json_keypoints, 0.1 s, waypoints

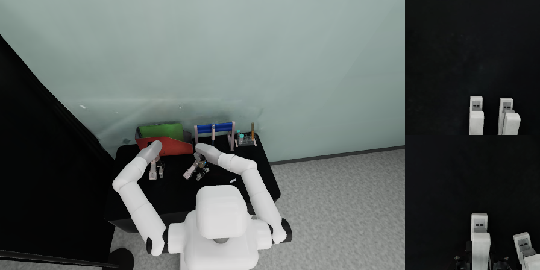R 467 48 40, -6 6 -100, 76 65 -1, 20. L 520 340 84, 1 0 -100, -3 100 0, 34. Camera -119 52 1247, 62 -3 -79, -7 -100 -2
{"right": {"points": [474.7, 40.3, 159.1, 452.1, 34.9, 39.7, 482.3, 61.1, 39.5]}, "left": {"points": [518.7, 339.3, 204.5, 519.5, 366.7, 84.6, 520.9, 313.0, 84.4]}}

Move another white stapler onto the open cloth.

{"right": {"points": [473.0, 40.1, 179.2, 459.0, 40.2, 59.6, 474.1, 53.3, 59.5]}, "left": {"points": [518.1, 338.2, 203.9, 519.2, 366.0, 84.1, 520.9, 312.2, 83.7]}}
